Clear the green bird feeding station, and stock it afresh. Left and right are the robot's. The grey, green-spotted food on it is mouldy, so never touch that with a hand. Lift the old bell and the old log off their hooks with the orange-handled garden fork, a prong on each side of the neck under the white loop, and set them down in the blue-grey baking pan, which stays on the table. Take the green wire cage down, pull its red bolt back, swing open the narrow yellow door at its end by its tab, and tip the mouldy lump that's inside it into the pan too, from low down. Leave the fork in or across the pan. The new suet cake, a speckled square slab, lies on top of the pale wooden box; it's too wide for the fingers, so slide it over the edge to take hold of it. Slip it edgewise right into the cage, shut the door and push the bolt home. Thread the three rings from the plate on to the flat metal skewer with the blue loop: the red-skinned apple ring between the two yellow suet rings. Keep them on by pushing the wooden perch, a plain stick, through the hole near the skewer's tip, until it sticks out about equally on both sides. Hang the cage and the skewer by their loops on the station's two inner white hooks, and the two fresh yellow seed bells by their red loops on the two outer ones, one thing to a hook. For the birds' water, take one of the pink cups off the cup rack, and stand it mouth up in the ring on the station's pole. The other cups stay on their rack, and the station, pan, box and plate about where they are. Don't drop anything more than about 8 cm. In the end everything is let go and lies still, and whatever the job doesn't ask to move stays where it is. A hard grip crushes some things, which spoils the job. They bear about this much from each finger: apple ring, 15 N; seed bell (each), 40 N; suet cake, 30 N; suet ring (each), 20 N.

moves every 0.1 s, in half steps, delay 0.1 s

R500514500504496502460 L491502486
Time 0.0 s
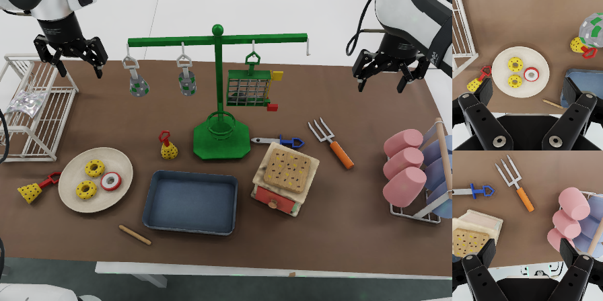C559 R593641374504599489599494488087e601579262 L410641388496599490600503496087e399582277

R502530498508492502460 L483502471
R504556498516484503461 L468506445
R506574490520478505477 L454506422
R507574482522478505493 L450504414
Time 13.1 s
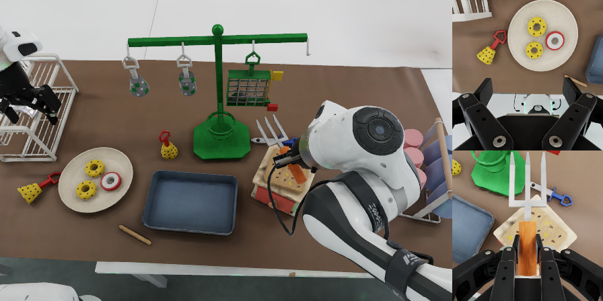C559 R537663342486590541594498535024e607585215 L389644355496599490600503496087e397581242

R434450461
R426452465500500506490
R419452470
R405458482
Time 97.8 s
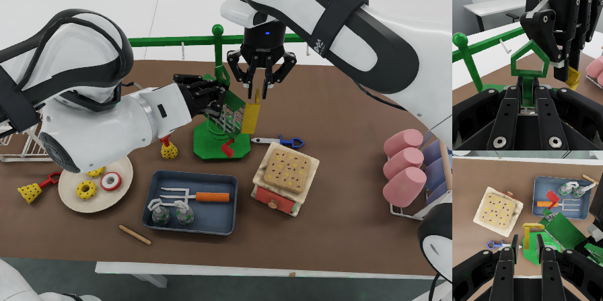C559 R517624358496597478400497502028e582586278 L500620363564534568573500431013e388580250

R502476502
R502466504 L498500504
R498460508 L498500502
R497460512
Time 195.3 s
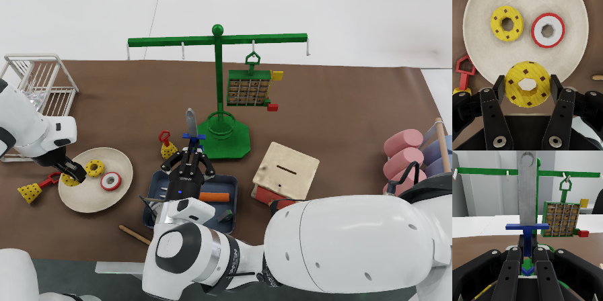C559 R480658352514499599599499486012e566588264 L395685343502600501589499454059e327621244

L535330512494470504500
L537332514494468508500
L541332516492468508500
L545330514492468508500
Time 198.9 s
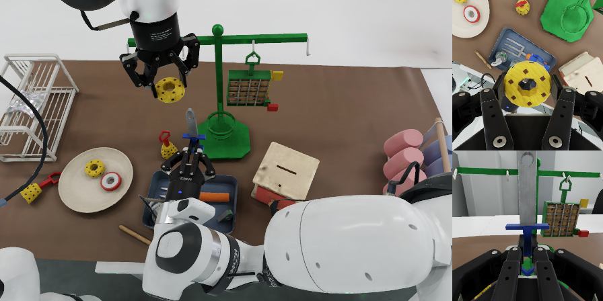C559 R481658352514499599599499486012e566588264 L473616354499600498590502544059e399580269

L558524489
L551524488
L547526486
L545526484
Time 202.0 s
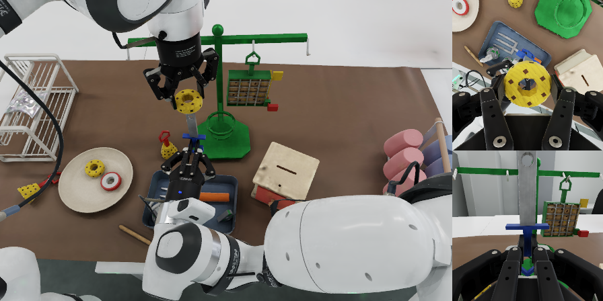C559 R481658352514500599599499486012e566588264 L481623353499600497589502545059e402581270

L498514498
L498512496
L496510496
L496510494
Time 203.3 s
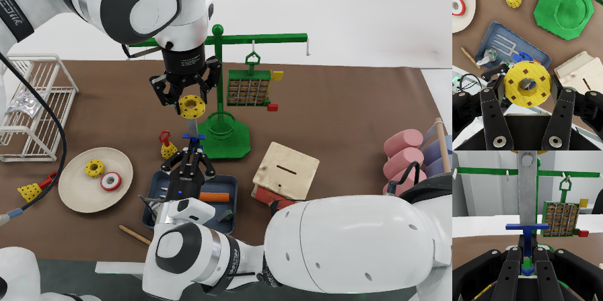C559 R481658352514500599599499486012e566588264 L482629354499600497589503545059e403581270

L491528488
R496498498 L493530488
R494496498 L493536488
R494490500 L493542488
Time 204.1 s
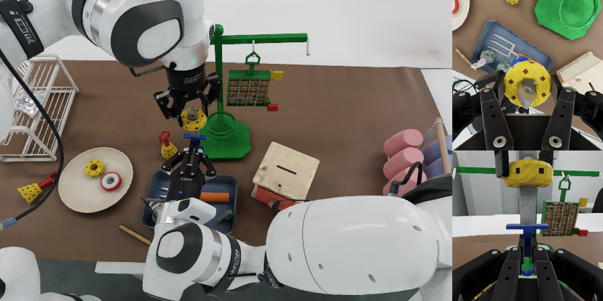C559 R481658352514500599599500486012e566588263 L482640354499600495589503545059e401580269

R496500502 L492514490
R494502502 L492512492
R494502502 L492510492
R494502502 L492508492
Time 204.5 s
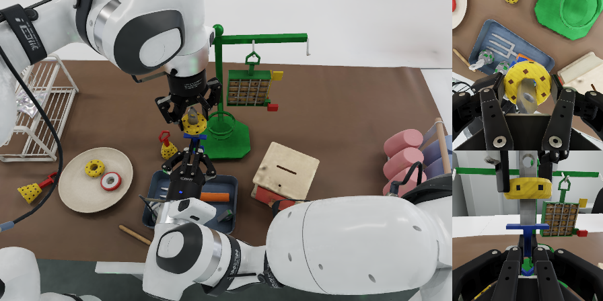C559 R481658352514500599599500486012e566588263 L482643353500600495589503545059e400580269

R494504502 L492508492
R496504502 L492504494
R496504502 L492500494
R496502502 L492498494506498500516
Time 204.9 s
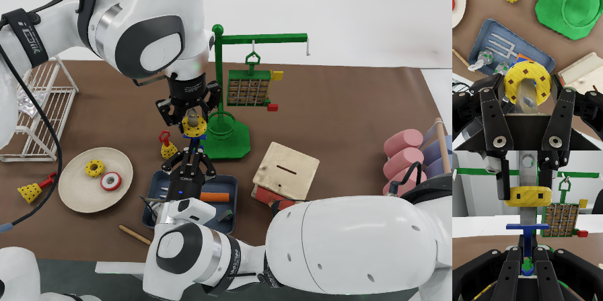C559 R481658352514499599599499486012e566588263 L481645353500600495589503545059e400580269

L494496494506498500516
L494494494506500500515
L490494492
L488496497
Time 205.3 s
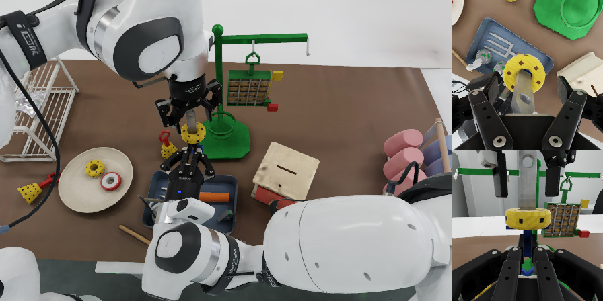C559 R480658352514499599599500486012e566588264 L482645353501600496589501545075e399580269

R504502498 L490498500
R504502498 L494500502
R504502498
R504502498 L502502502
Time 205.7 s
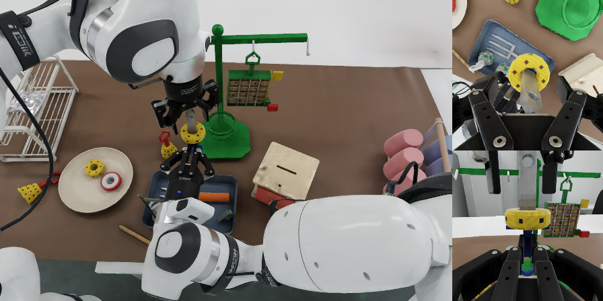C559 R480658352514499599599500486012e565588264 L480644352500600497589501545075e397580268

R504502498 L504502502
R504502498 L504502502
R504502500 L504500502
R504502500
R504502500
R504502500
R504502500
R504502500 L500500504
R504502500 L500500504
R504502500 L500500504
L500500504
L500500504
L500500504
L500498504
L502498504
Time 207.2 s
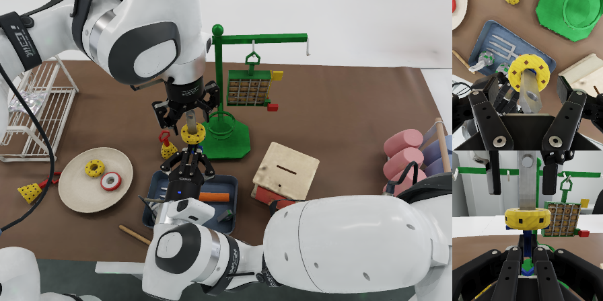C559 R480658352514499599599499486012e565588264 L480645352500600498589501545075e397580268

L502496502
L502496502
hold
hold
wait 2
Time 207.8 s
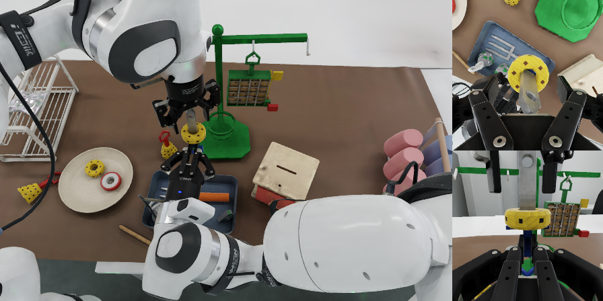C559 R480658352514499599599499486012e565588264 L480644353500600498589501545075e397580268

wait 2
L498488498
L500476498
L498448498
L500426498
L496410500498498500500
L496404502
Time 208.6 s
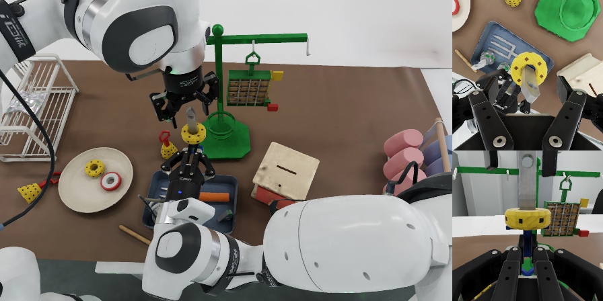C559 R480658352514500599599499486012e565588264 L480637353500600498589501545075e397580268

L476432501498490500500
L458464500498484500500
L438506497496476500500
L422534494498472500500
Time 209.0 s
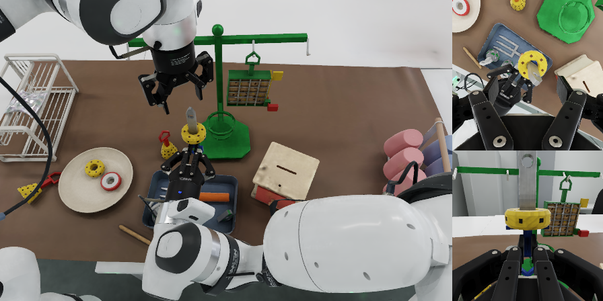C559 R480658352514499599599499486012e566588264 L477627354500600499587501550075e397580268

L409548488498470500500
L403558480500470498500
L403562476502472494500
L405564474502472494500
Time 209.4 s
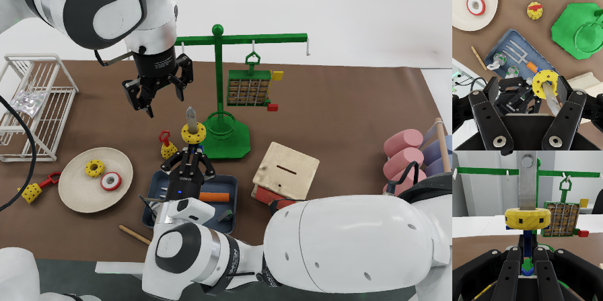C559 R480658352514499599599499486012e566588264 L466632356497600497578504562075e392580267

L429550473502480494500e426506447
L433552473502480494500e432508447
L431556477504476496500
L425566479506472496500
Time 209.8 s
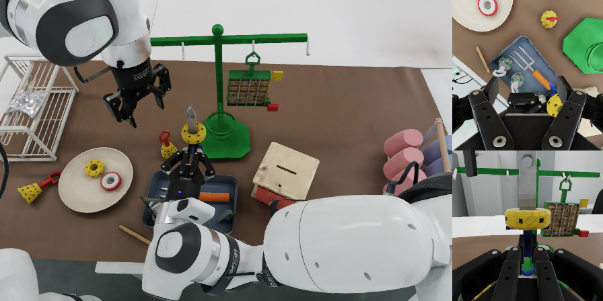C559 R480658352514499599599499486012e566588264 L455639355498600496570504571075e384581262

L441552479506480496500
L443558475506480496500
L441562475506476496500
L435572475506472498500
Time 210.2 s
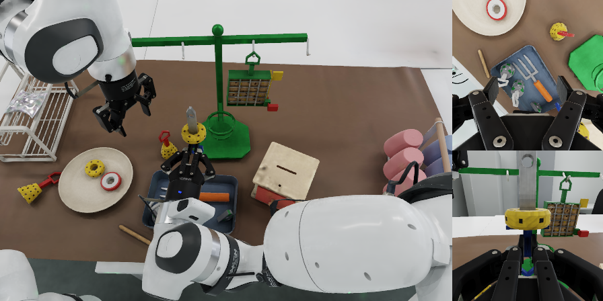C559 R480658352514499599599499486012e566588264 L446647355498600496561504579075e379581259

L447558476504480496500
L449564476504480496500
L447568478506476496500
L441578481506472496500
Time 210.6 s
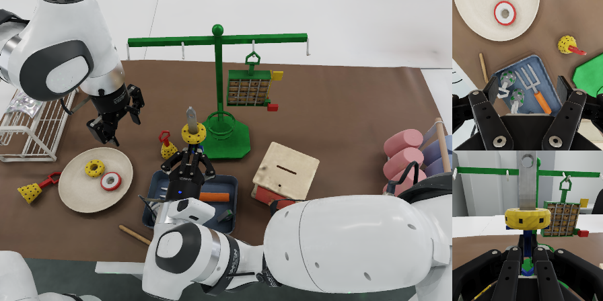C559 R481658352514499599599499486012e566588264 L439656354498600497552504586075e376582255

L453564478506478496500
L451566476506478496500e474512449
L449568476506476496500e478512449
L441576479506472496500
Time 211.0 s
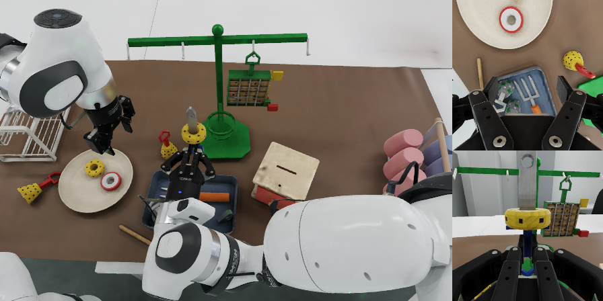C559 R481658352514499599599499486012e566588264 L432665354499600497541504591075e374583253

L453560478506478498500
L453562476506478498500
L453564478506476498500
L445574478506472496500
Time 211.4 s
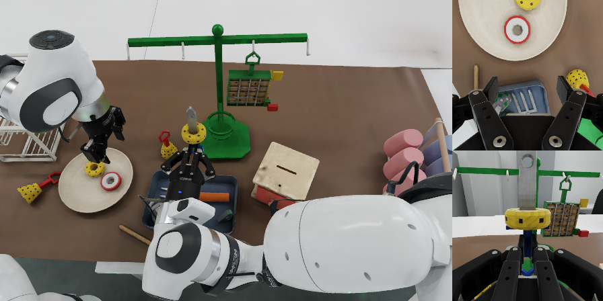C559 R481658352514499599599499486012e566588264 L425675354498600497530504595075e374583250

L455560478506478496500
L455564478506478496500
L455566480506478496500
L455568480506478498500
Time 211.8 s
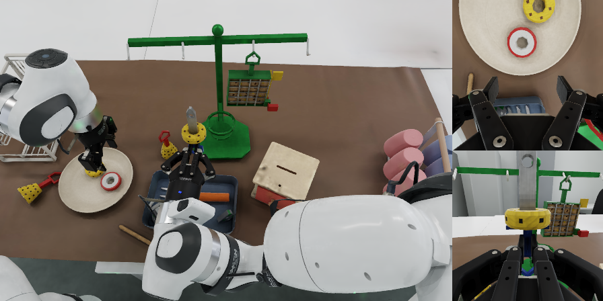C559 R481658352514499599599499486012e566588264 L418684353499600497519503598075e374583249

L463558482506482498500
L471554483506484498500
L479548487504488498500
L481546487504490498500
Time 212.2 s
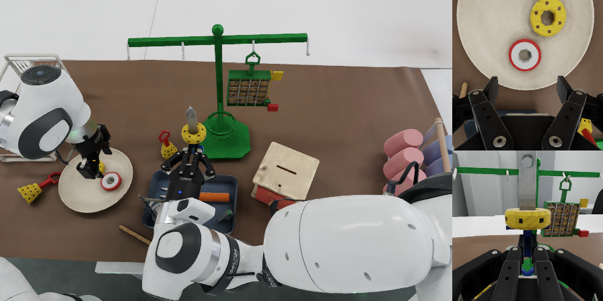C559 R481658352514499599599499486012e566588264 L413692352500600498511502599075e374583249

L481544489504490500500e516496493
L484540491504492500500e518496495
L486534491504492502500
L492532490502494502500
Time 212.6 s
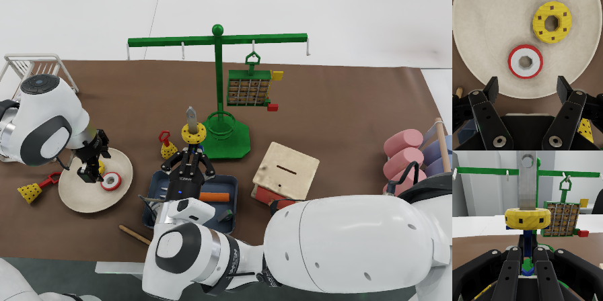C559 R481658352514499599599499486012e566588264 L411697352500600499507501600075e375583249

L495530488
L498530490
L498528490
L498522490
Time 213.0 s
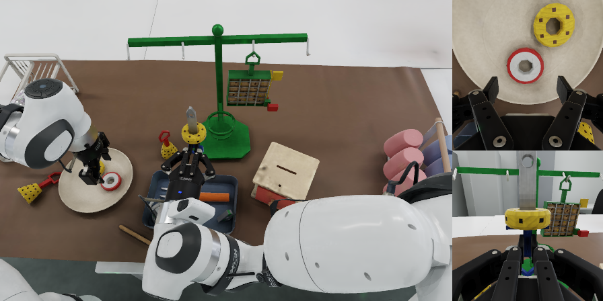C559 R481658352514499599599499486012e566588264 L410700352500600499507501600075e376582251

L497516488
L497512488
L497510488
L497510488
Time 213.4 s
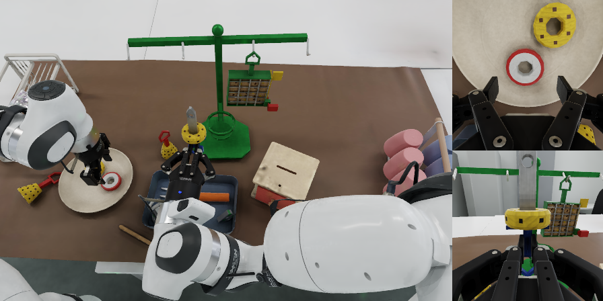C559 R481658352514499599599499486012e566588264 L410701352499600499507501600075e377582252

L497510488
L497508488
L500504490
L502498494
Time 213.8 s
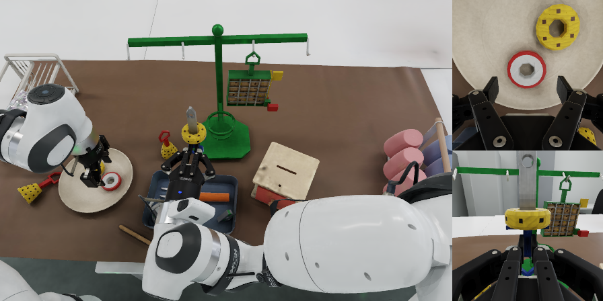C559 R481658352514499599599499486012e566588264 L410703351499600499505501600075e378582251

L504494498
L504492498
L502494498
L502494498
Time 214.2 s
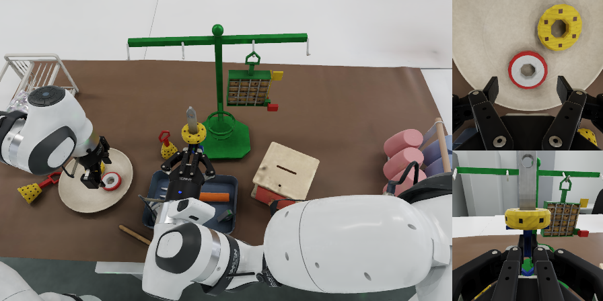C559 R481658352514499599599499486012e566588264 L410703351499600500505500600075e378582251

L502496498
hold
hold
hold
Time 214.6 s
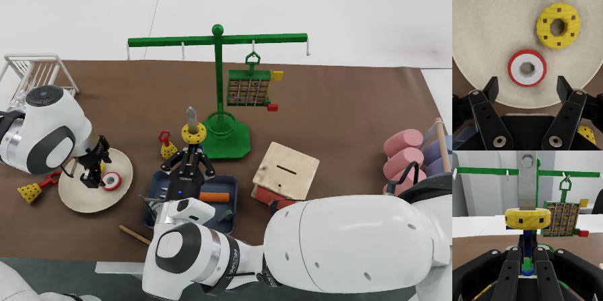C559 R481658352514499599599499486012e566588264 L410702351500600500505500600075e377582250

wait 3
L498512500
L498522500
L498542502
L500560506
L500568510
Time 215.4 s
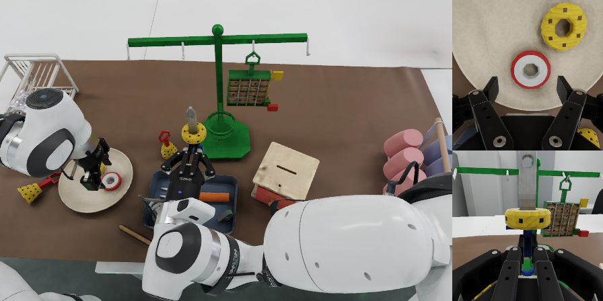C559 R481658352514499599599499486012e566588264 L410704350500600500504500600075e377582250

L501570512
L501556514
L503544516
L503528516
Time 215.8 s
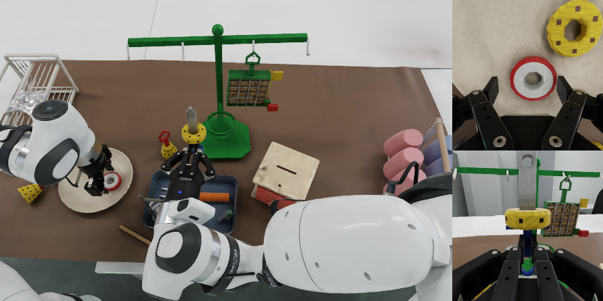C559 R481658352514500599599499486012e566588264 L409712349500600500503500600075e380581254

L505518514
L505514514
L505510514
L505510514500504498488
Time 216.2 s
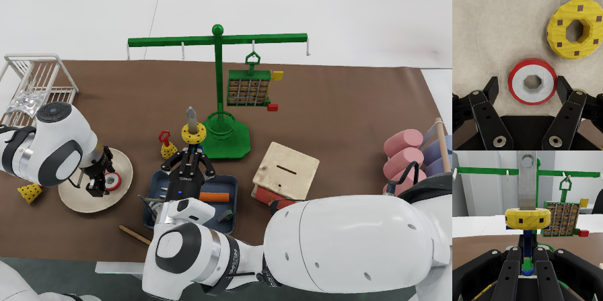C559 R481658352514500599599499486012e566588264 L409714349500600500504500600075e381581256

L505510514500504498488
L505510512500504500489
L502510510
L502506508
